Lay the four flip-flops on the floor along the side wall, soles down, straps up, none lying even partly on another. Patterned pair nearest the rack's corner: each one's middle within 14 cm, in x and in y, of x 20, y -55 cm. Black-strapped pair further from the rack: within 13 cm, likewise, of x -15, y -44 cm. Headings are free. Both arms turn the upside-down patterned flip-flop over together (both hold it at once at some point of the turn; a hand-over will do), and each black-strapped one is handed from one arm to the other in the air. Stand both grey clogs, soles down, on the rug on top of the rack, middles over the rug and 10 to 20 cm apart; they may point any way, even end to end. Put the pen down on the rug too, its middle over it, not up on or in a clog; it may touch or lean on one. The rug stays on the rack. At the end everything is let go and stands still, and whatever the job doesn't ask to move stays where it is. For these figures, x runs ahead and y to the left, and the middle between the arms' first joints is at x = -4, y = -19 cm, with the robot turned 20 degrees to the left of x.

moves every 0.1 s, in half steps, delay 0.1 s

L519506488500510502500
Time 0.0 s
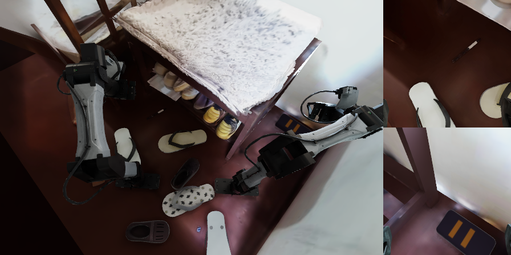C562 R630642351504554584600503494099 L432640362502588548600501494098

L537512475498522502500
L556514461499534506500
L569510452503544508500
L556506459503536506500
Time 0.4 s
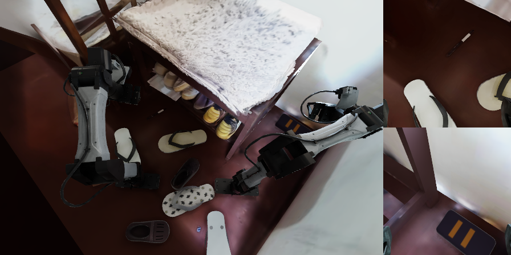C562 R630642351504554584600503494099 L438643359506589545599502484098

L553510457503538506500
L559516455501542506500
L550512462500536504500
L552510460502538504500
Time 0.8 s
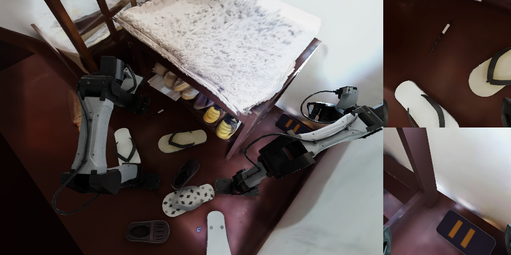C562 R630642351504554584600503494099 L447646353512590542593504465098

L557516455502542504500
L548514460502536504500
L547512458502536502500
L555516455502542504500
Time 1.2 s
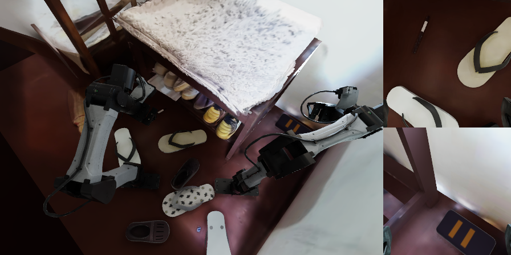C562 R630642351504554584600503494099 L455649346518590539585506447098

L544514465502534502500
L544514463504536502500
L549518456504540502500
L540512465504534502500
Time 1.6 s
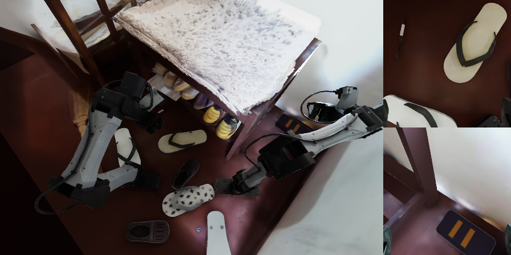C562 R630642351504554584600503494099 L463653340524591533573506431098

L540512465504534502500
L547518458504540502500
L556524447502548502500
L556524445504550502500
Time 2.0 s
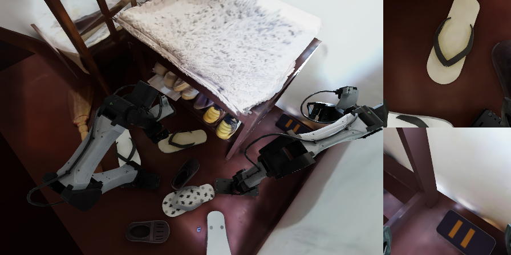C562 R630642351504554584600503494099 L472657332529592526556506417098

L556526445504550502500
L556528443504550502500
L554528443504550502500
L554526443504550502500
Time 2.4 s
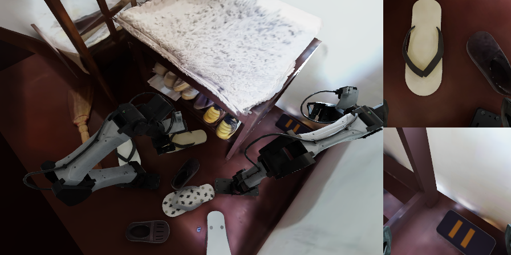C562 R630642351504554584600503494099 L481661324534593518533506406098

L534516464504534502500
L536520462502534502500
L543526455502538502500
L534522464502532502500
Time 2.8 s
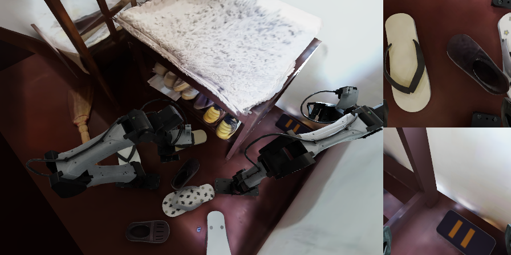C562 R630642351504554584600503494099 L489666315536593509509506401098

L536522460502534504500
L543524451502540502500
L535522458502534502500
L533526456500534502500
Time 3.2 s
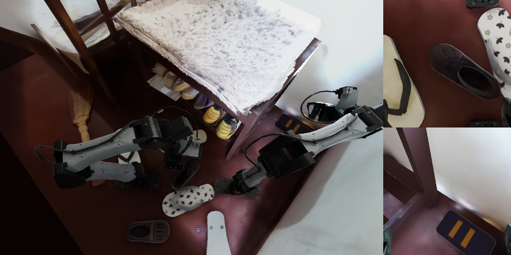C562 R630642351504554584600503494099 L495669308536593503491507401098

L540526447502538500500
L535522454500534500500
L532526450500536502500
L540526443500540500500
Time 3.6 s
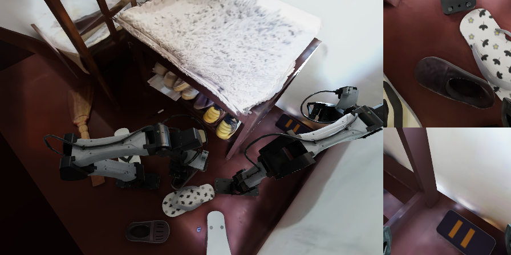C562 R630642351504554584600503494099 L502674300534594497472507404098

L534524448498536500500
L531528442498538500500
L537528435498542498500
L531524442498538500500
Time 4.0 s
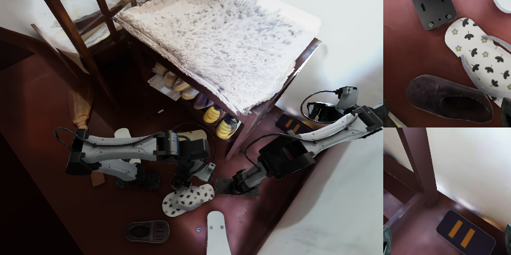C562 R630642351504554584600503494099 L508678292533594491455508411098

L529528440498538502500
L535528436498542500500
L531522440498538498500
L533522438498540498500
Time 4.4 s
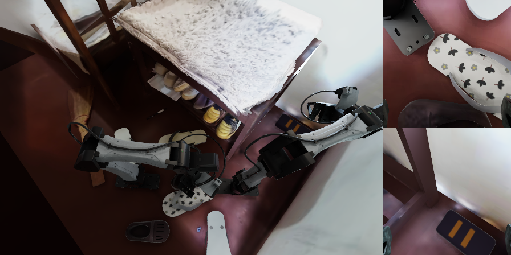C562 R630642351504554584600503494099 L512683284529595486441507420098

L540518431497542494500
L537514437497538494500
L541510435497540492500
L548506428495544491500
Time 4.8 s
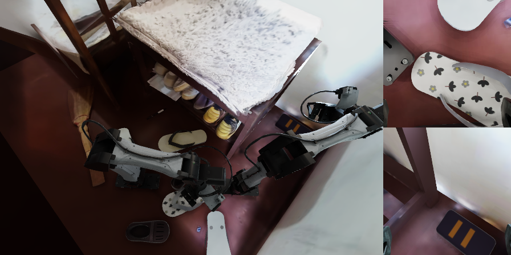C562 R630642351504554584600503494099 L516691275522596482425505434098

L544504432495540491500
L542508431495540491500
L545508424495544489500
L544504430495540489500
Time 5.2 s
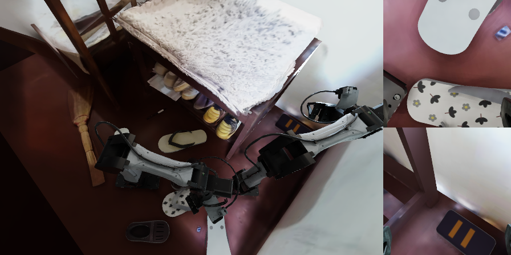C562 R630642351504554584600503494099 L521696266519596478414505449098

L538506431495540491500
L536502433493538491500
L538502433493536489500
L532498446493530491500
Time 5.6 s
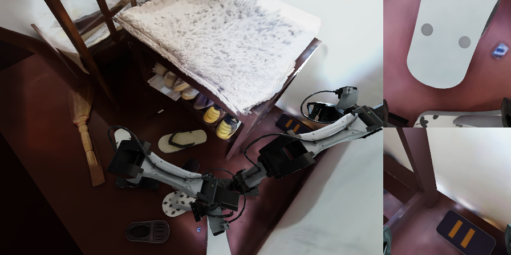C562 R630642351504554584600503494099 L525700257515596475406505466098

L526494451493526491500
L525490455493524489500
L525490455493522489500
L523490459493520491500
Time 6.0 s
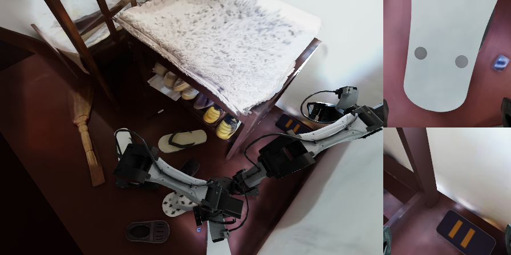C562 R630642351504554584600503494099 L526703252513595473403506476098

L524490461493518491500
L522490461493518491500
L522490461493516491500
L522490463493516493500
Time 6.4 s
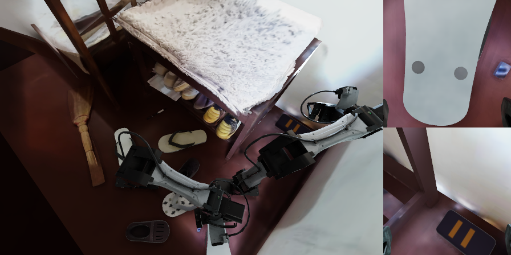C562 R630642351504554584600503494099 L527704249512595472402507483098

L521486469493512493500
L519484474493510493500
L517482476493508493500
L517482476493508493500
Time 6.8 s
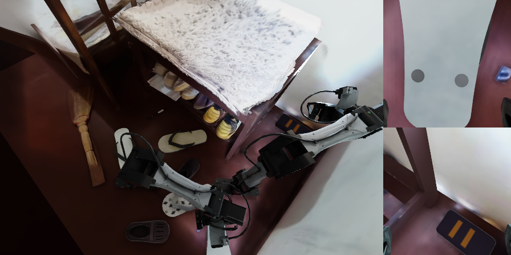C562 R630642351504554584600503494099 L528705248512595472401508486098

L517482476491506493500
L518482478491506493500
L514486482493504495500
L507492489
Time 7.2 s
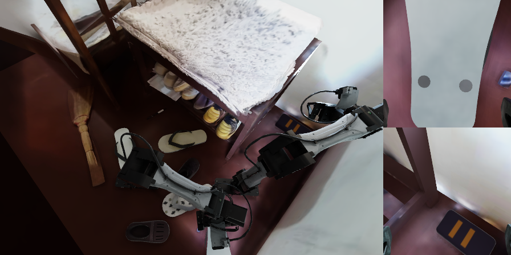C562 R630642351504554584600503494099 L529703246513594470401509487098

L503498494
hold
hold
hold
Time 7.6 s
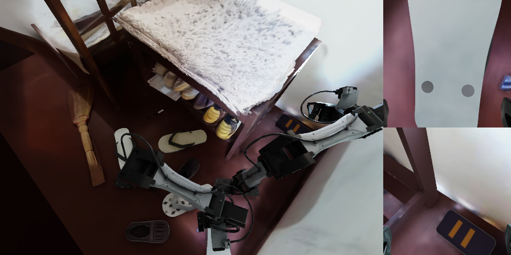C562 R630642351504554584600503494099 L530703245514594468401510488098

hold
L504516496500502504500
L507534493503504508500
L505546489501506512500
L499546488501506512500
L497530488499504508500
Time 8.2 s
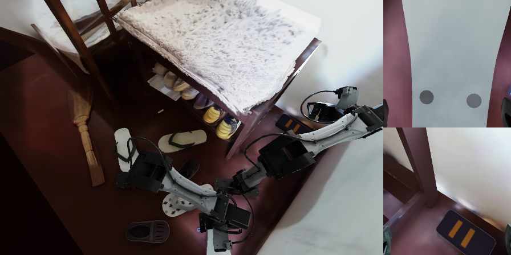C562 R630642351504554584600503494099 L531708243509595469401506490098

L499522488499504506500
L499518490499502506500
L499518492499502506500
L497520492499502506500
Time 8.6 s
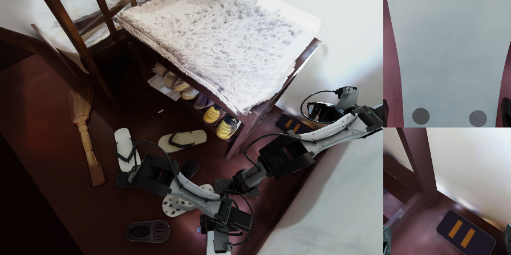C562 R630642351504554584600503494099 L531712242505595468400502492098

L497514494
L497512494
L497514494500502504500
L495516495
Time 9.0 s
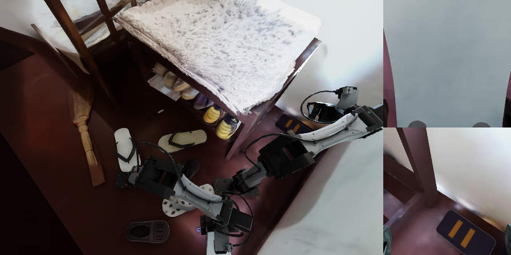C562 R630642351504554584600503494099 L531715241503595468400500492098

L496512496
L494506501
L496502500500500502460
L498502500500500502460
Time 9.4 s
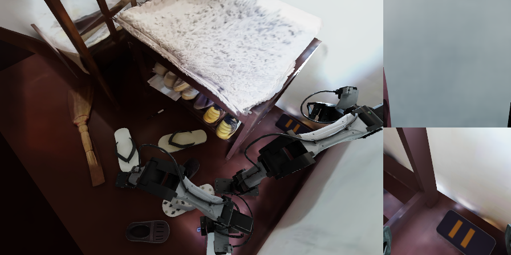C562 R630642351504554584600503494099 L531716240501595468400499493089

L498502502500500502460
L498502502500500502460
L498502502500500502460
hold
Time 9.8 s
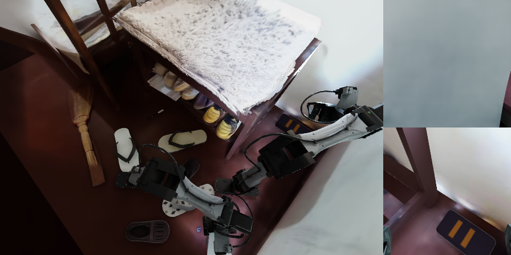C562 R630642351504554584600503494099 L531716240501595468400499493079

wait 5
L498478502
L498456500
L498428502496498496490
L502406502491494491490
L504384502486492486490
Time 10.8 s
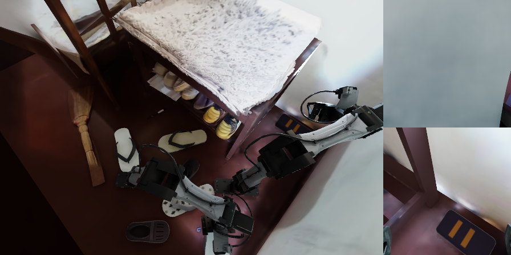C562 R630642351504554584600503494099 L528715241496595470400494493079

L506368503480488482490
L505366509476482481490
L498372514474478483490
L493402513479482488490
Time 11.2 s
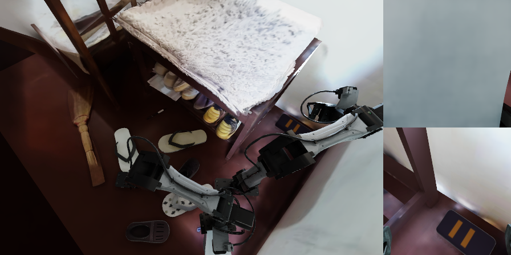C562 R630642351504554584600503494099 L527701242500594465400496491079

R482472498507502507500 L478396519475478491490
R463446494514502514500 L465384526469472492490
R437404491523504523500 L454360534463466490490
R418362489531504527500 L450348534458464487490
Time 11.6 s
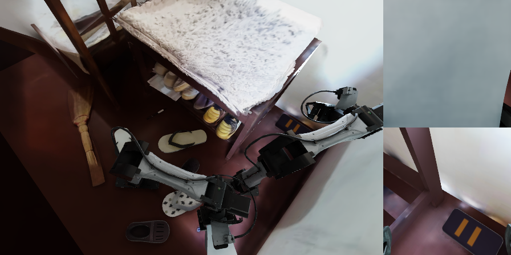C562 R628643350501555584599508493099 L526686245509589455402501482079

R437372491530504515500 L460398521469474494490
R431370492530502517500 L456410521470474498490
R420374491529502527500 L450410524466472500490
R406362489532502531500 L444384535461466494490
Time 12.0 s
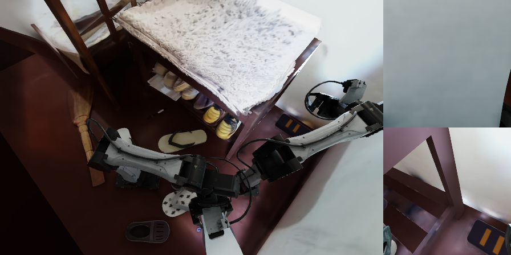C562 R617627349496544590597523493099 L521664250525578442406505466079

R390350487534500532500 L440364535456464487490
R412384490525498523500 L452408520467474494490
R405396495521496526500 L454418519466476498490
R397404500518494530500 L455418525464474498490
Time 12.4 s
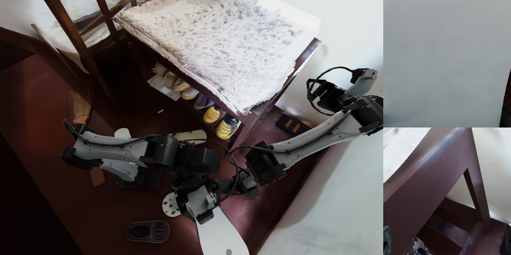C562 R605609348493531595593536494099 L514644255540564434413505452079

R373398501516490534500 L448392536459468493490
R357388497516488532500 L440374535456468489490
R378408492513488527500 L445380531458472489490
R408434491509492523500 L455390527461474491490
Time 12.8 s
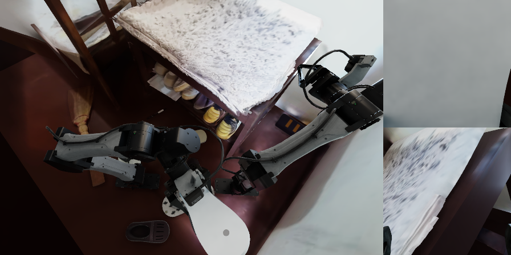C562 R591598349485525596587549501099 L508632260552552432420500439079

R437454491504494520500 L459400525465478492490
R445462494504494518500 L461400525467478490490
R443460493504494514500 L461400525466480488490
R441460491503494512500 L459400525468480488490
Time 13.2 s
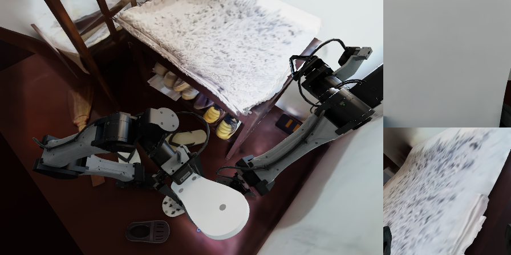C562 R579591349479520596581558506099 L504617266563538432429492430079

R452466489505496505500 L465424514477486491490
R456470487505498505500 L465424514477488491490
R454470485503496506500 L466420520475484491490
R450472486501494508500 L463408527473480489490
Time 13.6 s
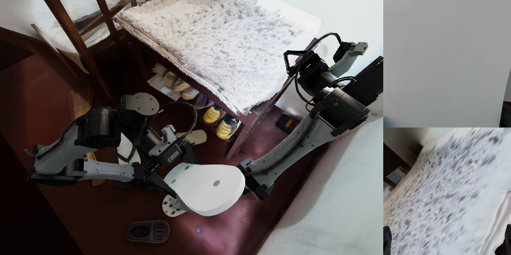C562 R572587349473518595577563510099 L499605271572525435437485424079

R460474487 L465428514479488490490
R460476489503498506500 L465428510479488490490
R456476487503496506500 L463420514479486490490
R450474484503496508500 L462410523477482491490
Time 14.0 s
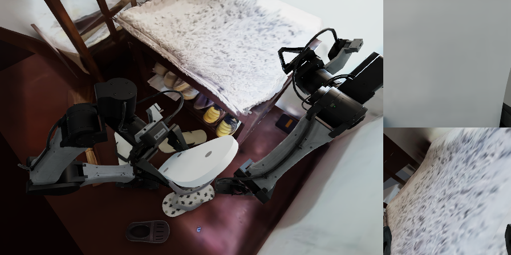C562 R567585349469517593574566513099 L496595274578516439442480421079

R462478484501498506500 L467430512481488492490
R464478484501498506500 L475436513477488497490
R464478482501496506500 L480432520476484501490
R459478481501494508500 L479420529474480501490
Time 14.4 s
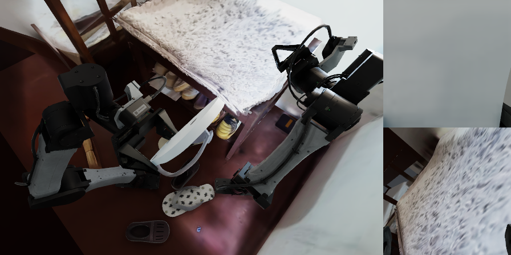C562 R561583348464516592570570516099 L492581279585505447450475417079

R466480482503496506500 L482442518478486501490
R461480480503494508500 L489450523476488505490
R457478479503492508500 L494446535475484507490
R453478477501492510500 L500436550475478507490
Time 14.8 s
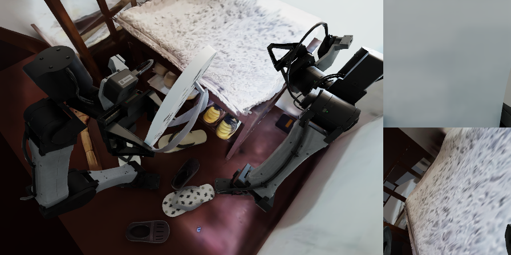C562 R556581347459514590566573518099 L490570284590500456459468415079

R466482482501494508500 L500458534477486507490
R469480479503494508500 L505470542477486507490
R467478476503494508500 L508472553477484507490
R458476471503490508500 L514468569477480507490
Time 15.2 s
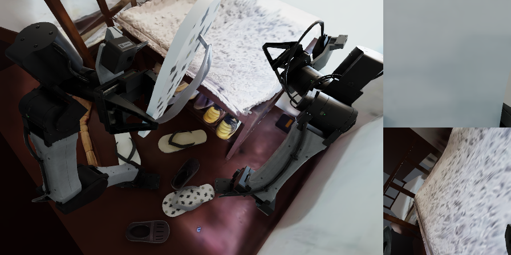C562 R553580346455513588561577519099 L491564291593499463466459416079

R463478472505490505500 L513478557479484507490
R461478472505490507500 L517486562479484507490
R458478471505488507500 L518486568478482505490
R456480469501486512500 L521482576480480502490
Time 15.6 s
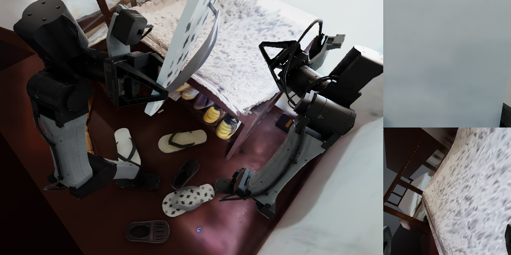C562 R548578343451511586557579522099 L494560303595499469473447419079

R467488476499488510500 L515486559484482502490
R469488477499488510500 L523490560480482502490
R467486474501488510500 L534492568478480501490
R464484472501486512500 L541492572476478499490
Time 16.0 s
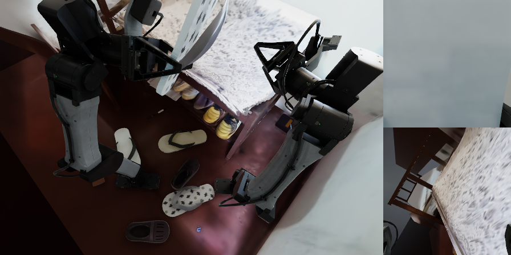C562 R544576341446508584552582525099 L498559315596499472477438424078

R471490477499488510500 L533492557480480500490
R469490473497488510500 L541500560472482501490
R467488474499488510500 L550500567472482499490
R464486468499486512500 L559500570471480497490
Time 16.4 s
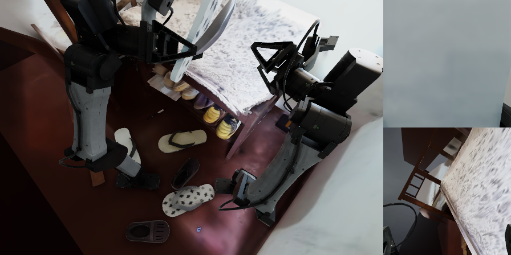C562 R540575338442506581547584527099 L504559323597498476481432429078

R473490475499490510500 L545506559472482499490
R475492475497488512500 L550510567468480500490
R475490475497488510500 L555512570467480496490
R472490471495486513500 L560512569465482496490
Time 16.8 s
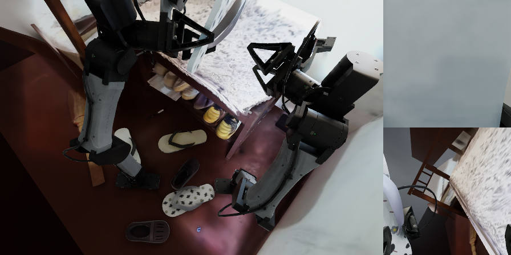C562 R536573335437503577541586531099 L513560331598494480482425437078

R473490473497488508500 L550514565466482498490
R475490473499490508500 L543512557470482498490
R477492477499492506500 L536508548473484495490
R479492478499492506500 L531506541477486495490
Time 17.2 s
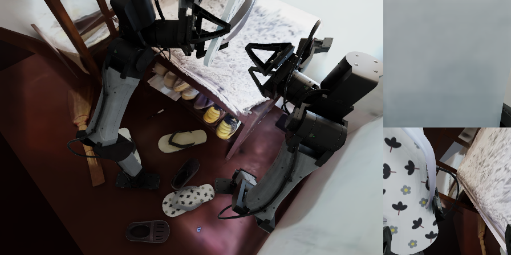C562 R534572333433501574535588531099 L521562339598491484484417446078

R484494480499492506500 L527508537479486496490
R486494482498494504500 L524508535482486498490
R486496482498494504500 L520506532483488496490
R488494483 L517502528487488495490
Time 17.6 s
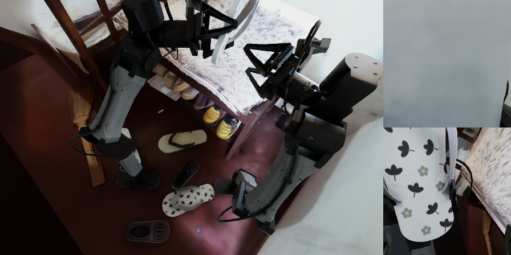C562 R532571331430500572532589531099 L525563343599489487484413453078

R486494484 L515504524487488495490
R486494484502496502500 L517504524488488497490
R488494483 L517504524488490497490
R490496485 L511502521492490497490
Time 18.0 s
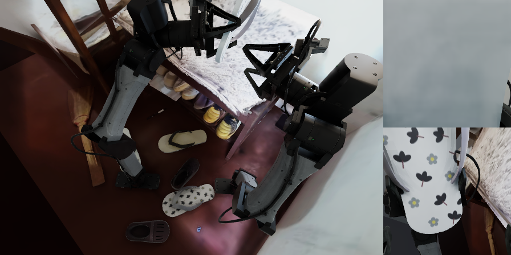C562 R531571331429499570531590531099 L526564344599488488484412455078

R493498489 L506496513494490497490
R493498491 L501492508497490494490
R493498491 L501492506497490494490
R493498489 L499494506498490496490
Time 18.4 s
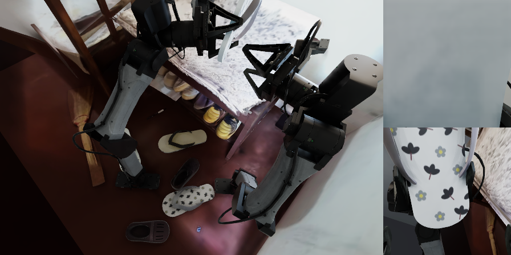C562 R531571330429499570530590531099 L528565346599488489484411458078

R495498491 L499496506496490496490
R497498494 L496492502498492496490
L494490497500494496490
L489484489
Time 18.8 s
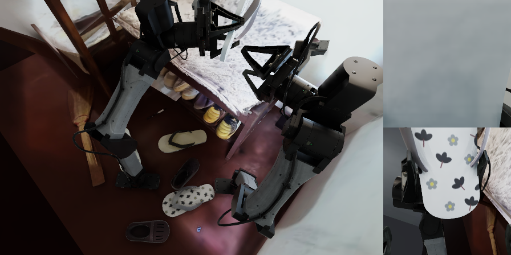C562 R530570329429499570530590532099 L529566349599488493486409460078

L488484487
L493490489
L497496494
hold
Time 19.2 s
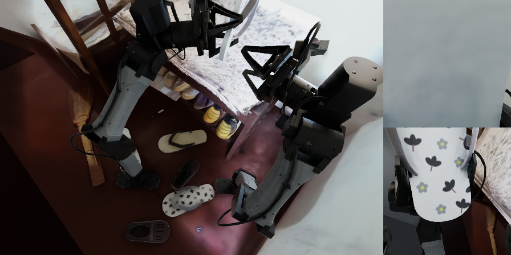C562 R530570329429499570530590532099 L528564347599486494484410458078

L504506504
L504504504
R497500506502498502500 L502504504
R491498513504496504500 L502504504
R486502516505496505500 L502504504
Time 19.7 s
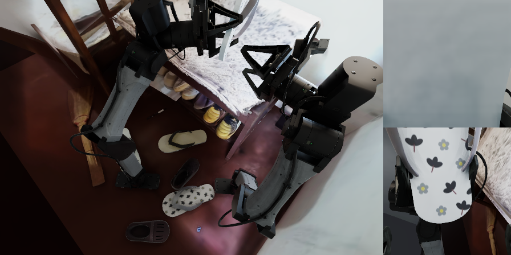C562 R529570329427497568530589535099 L527564347599486494484410458078

R486502522503498508500 L502504504
R489502527503500510500 L502504504
R490500531505502509500 L502504504
R488500532503504510500 L502504504
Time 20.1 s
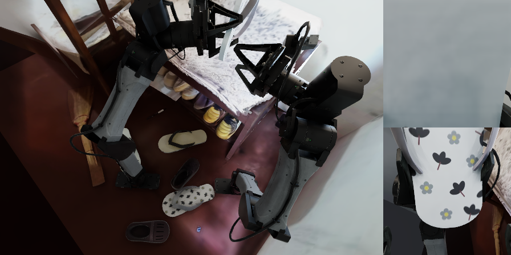C562 R526570331422493563526587542099 L527564347599486494484410458078

R486498532501504510500 L502504504
R484494532503506510500 L502504502
R486494534503506510500 L502504504
R494498531499508508500 L502504504
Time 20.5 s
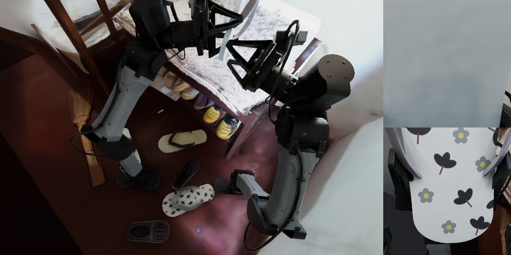C562 R521569334420487558520586547099 L527564347599486494484410458078

R496500533497508506500 L502504502
R495500529499508506500 L502504502
R493500529500506504500
R493500527498506504500
